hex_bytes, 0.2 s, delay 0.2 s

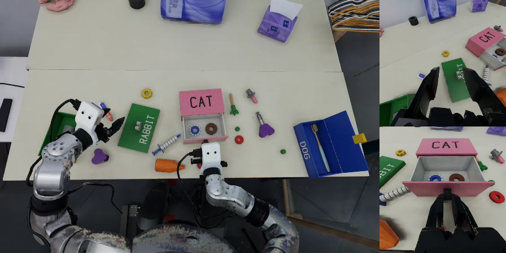R 74 658 123, -8 57 82, 100 0 9, 14. L -193 553 187, 43 55 71, 85 0 -52, 45. Camera 691, 3 96 27, 100 -3 0

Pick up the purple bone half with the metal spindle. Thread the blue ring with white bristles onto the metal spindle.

7F67FC79B80780C80C9698178B687A73E74D94A73D
